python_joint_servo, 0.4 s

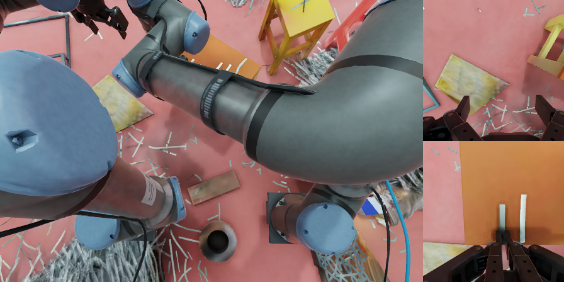R joints -37 -116 -93 -60 85 87, 506 133 287, 7 -5 -100, -58 -81 0, 7. L joints -70 -100 -100 -69 90 29, 556 325 370, 0 0 -100, -19 -98 0, 88. Camera 80 -9 940, 23 2 -97, 2 -100 -2
right.servo_j([-0.654, -2.017, -1.630, -1.055, 1.485, 1.517])
right.gripper.move(0.007)
left.servo_j([-1.230, -1.752, -1.748, -1.208, 1.574, 0.511])
left.gripper.move(0.088)

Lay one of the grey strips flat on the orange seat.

right.servo_j([-0.658, -2.019, -1.627, -1.062, 1.492, 1.513])
right.gripper.move(0.014)
